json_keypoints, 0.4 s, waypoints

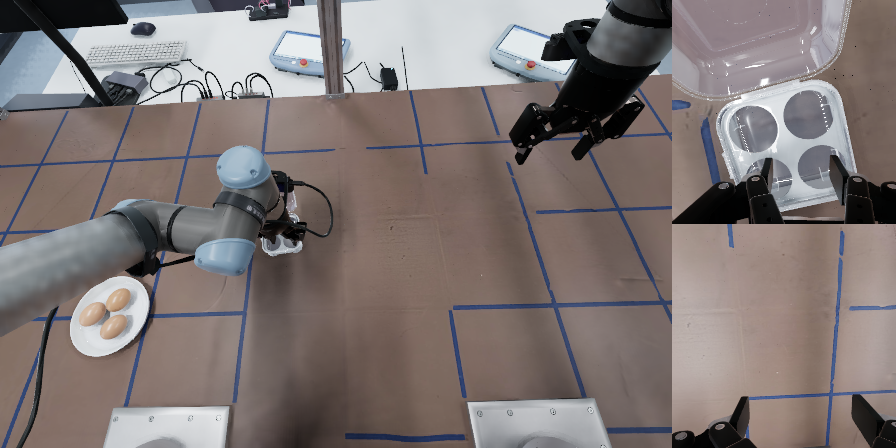R 512 -352 291, -14 -5 -99, -1 -100 6, 87. L 486 147 34, 0 0 -100, -12 -99 0, 51. Camera 222 -14 694, 42 4 -91, -2 -100 -5
{"right": {"points": [529.4, -345.3, 409.3, 512.8, -298.1, 287.7, 512.0, -405.4, 293.7]}, "left": {"points": [485.8, 147.0, 153.8, 481.2, 112.0, 33.7, 489.9, 182.9, 34.0]}}

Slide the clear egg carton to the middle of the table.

{"right": {"points": [529.4, -345.3, 409.3, 512.9, -298.1, 287.7, 512.0, -405.4, 293.7]}, "left": {"points": [532.8, 10.0, 147.5, 514.0, -20.2, 27.4, 551.3, 41.2, 27.6]}}
